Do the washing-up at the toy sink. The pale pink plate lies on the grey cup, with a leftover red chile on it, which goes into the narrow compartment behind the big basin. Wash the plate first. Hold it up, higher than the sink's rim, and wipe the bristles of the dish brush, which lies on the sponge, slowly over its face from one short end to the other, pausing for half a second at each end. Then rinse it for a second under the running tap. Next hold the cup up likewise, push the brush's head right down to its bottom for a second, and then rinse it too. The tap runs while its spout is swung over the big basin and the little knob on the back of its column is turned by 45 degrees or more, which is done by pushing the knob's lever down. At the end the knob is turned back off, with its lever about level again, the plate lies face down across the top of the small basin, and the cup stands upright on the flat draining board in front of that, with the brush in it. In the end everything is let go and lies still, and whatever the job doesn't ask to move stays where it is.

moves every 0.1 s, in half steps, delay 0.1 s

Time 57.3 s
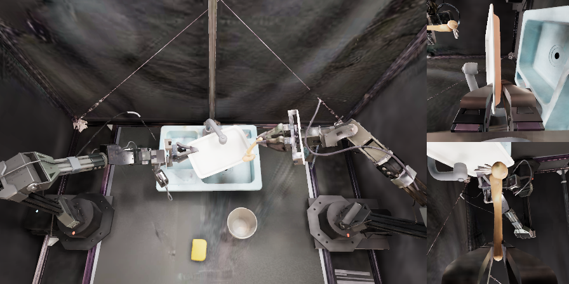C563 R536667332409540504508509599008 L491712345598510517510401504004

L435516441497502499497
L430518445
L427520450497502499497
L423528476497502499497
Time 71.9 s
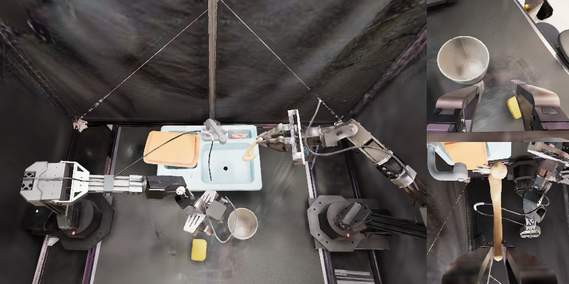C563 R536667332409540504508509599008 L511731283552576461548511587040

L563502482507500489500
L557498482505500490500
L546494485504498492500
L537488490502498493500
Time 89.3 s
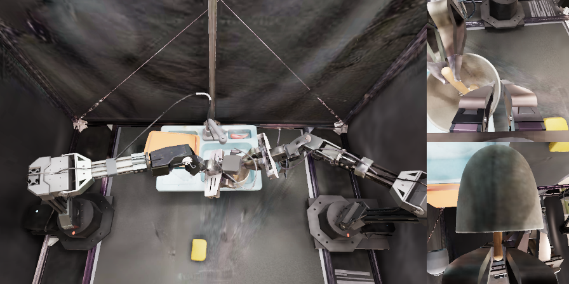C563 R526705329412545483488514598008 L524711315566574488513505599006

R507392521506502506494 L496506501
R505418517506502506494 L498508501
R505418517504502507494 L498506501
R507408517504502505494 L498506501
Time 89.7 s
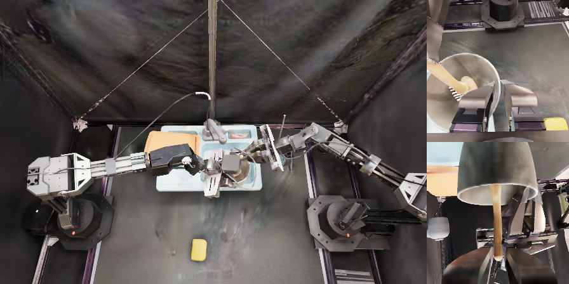C563 R526693330413545482487513598008 L524710315566574488513504599006

R507420515504504505494 L498506501
R516422510504504507494 L498506501
R525418507504502507494 L500506500
R546418492506502506494 L490506509
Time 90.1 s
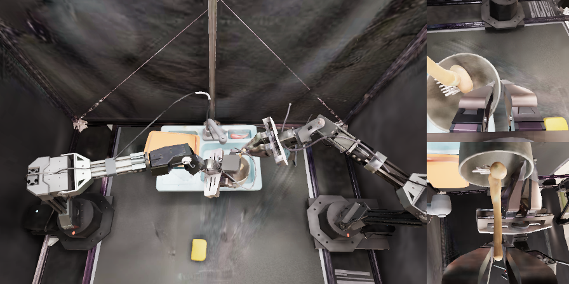C563 R528684331413545482487513598008 L524710316566575488513504599006

R560430479510504505494 L484508522
R546448481508504506494 L485508519
R542468468508502506494 L467506527
R546482454508502504494 L449508531
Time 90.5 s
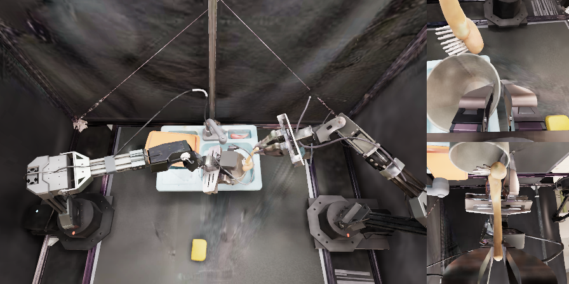C563 R535675327412545484487509599008 L522712319565575488512505599006

R541484457508502504494 L453506530
R530490448508502504494 L451506539
R522498438509502503494 L452510541
R515498441508502504494 L457510537
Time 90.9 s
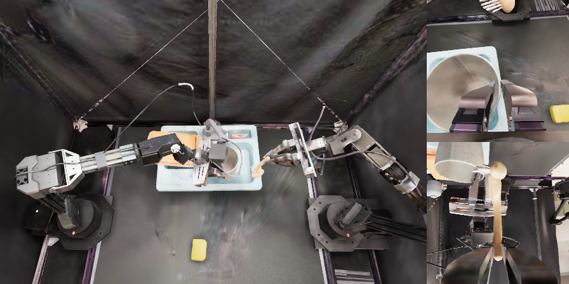C563 R542675319412545487488504599008 L514712325566575488513504599006

R513498450508502504494 L482508537
R513498460508502504494 L503510530
R510498465506502504494 L514510529
R507496470505502503494 L517512526
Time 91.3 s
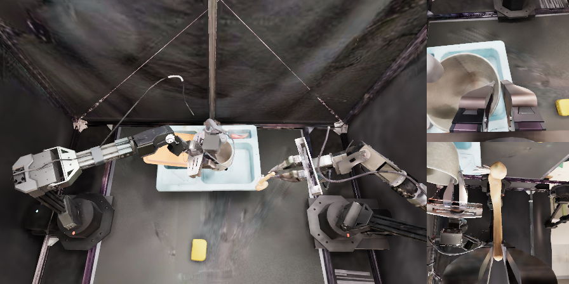C563 R544676310411545489487500599008 L511712332566574489512504599006

R506496479 L516510522
R504496486 L512510513
R503494491503502503494 L512508511
R504494492 L516508510
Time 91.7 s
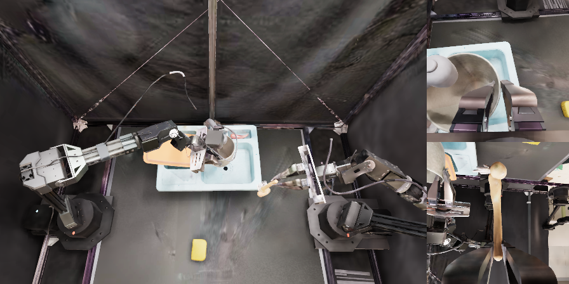C563 R546676305411545490487498599008 L513713336566575488512505599006

R505492490 L516508510
R505492490 L516508510
R503494491501502502494 L515508508
R503494495 L510508505
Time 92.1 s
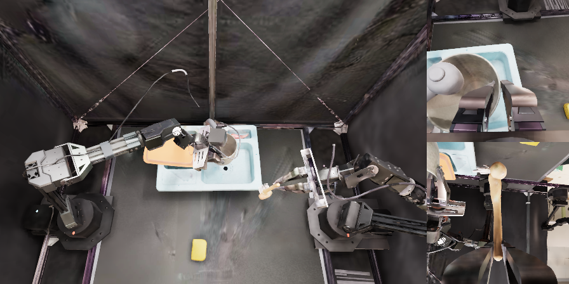C563 R547676303411545490487497599008 L515713338566574488512505599006

R500492500 L507506502
R497492505 L504508501
R497492505 L503508501
R497494503 L503508501
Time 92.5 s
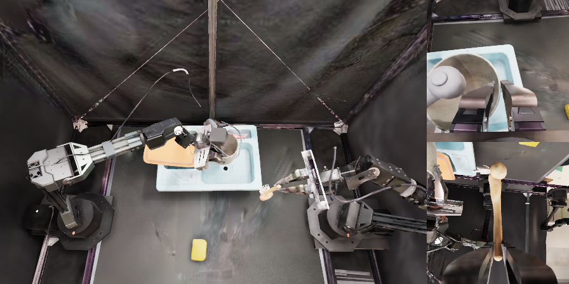C563 R547676302411546490487496599008 L515713338566574488513505599006

R497492503 L503508501
R497492503 L503504501
R499494503 L502504499
R500494500
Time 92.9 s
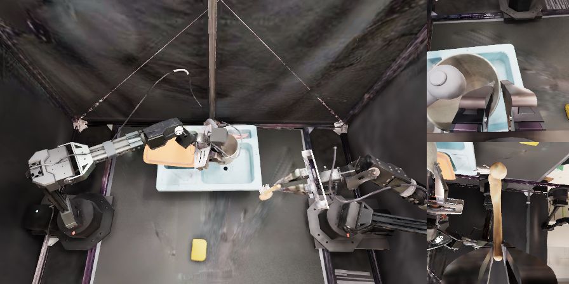C563 R547676302411545491488496599008 L516714338565575488513505599006

R499494503
R501496502
R501496502
hold
hold
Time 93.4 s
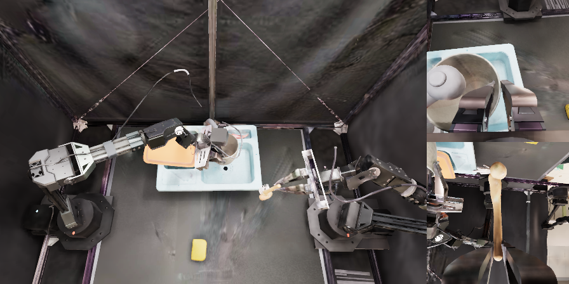C563 R547676302411544491488496599008 L516714338565575488513505599006

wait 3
L492498488501504497495
L483498474502506499495
L465494455502510499495
L450490436502516499495
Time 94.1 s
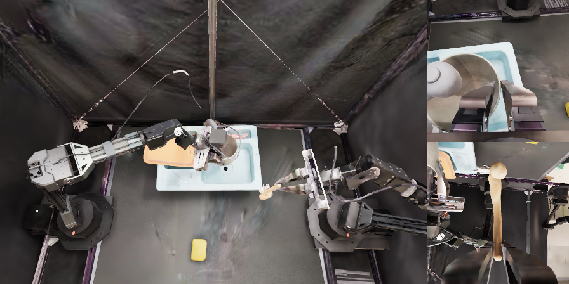C563 R547676302411545491488496599008 L514715337565575487515504599006

L455488439502516499495
L448486443500518500495
L437486447501522502495
L441488454501520502495
